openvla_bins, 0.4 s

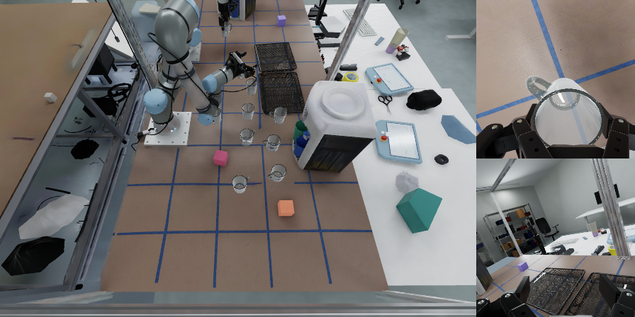R 73 -541 1117, 71 -59 39, 65 76 -3, 87. L -99 -991 1545, 2 48 88, -34 83 -45, 73. Camera 1004, -2 -48 -88

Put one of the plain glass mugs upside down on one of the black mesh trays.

128 127 131 133 133 124 254 128 127 125 128 128 128 97
